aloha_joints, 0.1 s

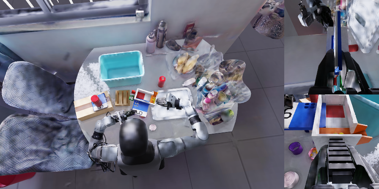R joints -29 -78 22 1 62 -1 59, 286 -143 171, 32 88 -35, 94 -34 -1, 22. L joints -21 42 -6 -21 31 -48 -32, 229 8 180, 30 -95 -12, 3 14 -99, 8. Camera -21 -20 1068, 37 -2 -93, -8 -100 -1
[-0.374, 0.728, -0.101, -0.375, 0.546, -0.833, -0.558, 0.10, -0.504, -1.355, 0.376, 0.011, 1.082, -0.024, 1.037, 0.27]

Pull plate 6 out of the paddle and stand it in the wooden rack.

[-0.342, 0.744, -0.082, -0.400, 0.535, -0.843, -0.558, 0.05, -0.504, -1.355, 0.375, 0.011, 1.082, -0.024, 1.037, 0.00]
